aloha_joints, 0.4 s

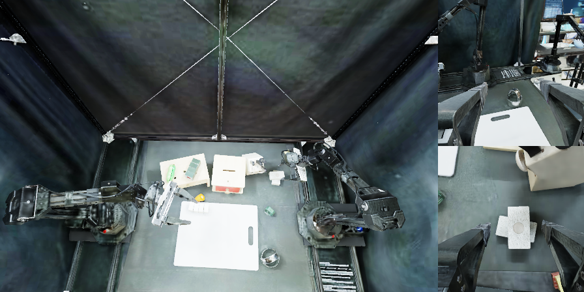R joints -81 -12 49 47 60 -112, 219 -295 100, -6 63 -77, 100 8 -1, 60. L joints 15 -31 51 55 -39 -53, -15 88 324, -28 -96 5, -96 29 6, 61. Camera -168 8 1128, 45 -1 -89, 2 -100 2
[0.260, -0.535, 0.896, 0.965, -0.685, -0.921, 1.00, -1.416, -0.208, 0.853, 0.828, 1.042, -1.951, 0.98]

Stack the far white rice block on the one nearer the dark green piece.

done
